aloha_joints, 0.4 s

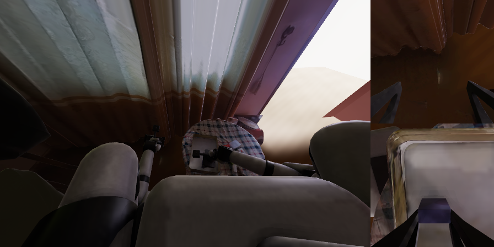R joints -10 43 -57 -115 -19 53 -41, 355 -68 48, 4 25 -97, 99 -16 0, 38. L joints 17 16 2 -109 -4 42 -3, 529 283 78, 71 14 -69, -3 -97 -22, 89. Torso joints 508. Base. Camera 65 61 722, 70 0 -72, 0 -100 0
[0.303, 0.274, 0.041, -1.903, -0.073, 0.742, -0.044, 0.99, -0.178, 0.750, -0.993, -1.999, -0.340, 0.919, -0.720, 0.42, 0.508, 0.000, 0.000, 0.000]

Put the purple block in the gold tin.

[0.303, 0.274, 0.041, -1.903, -0.073, 0.742, -0.044, 1.00, -0.167, 0.733, -0.992, -1.971, -0.348, 0.901, -0.719, 0.36, 0.508, 0.000, 0.000, 0.000]
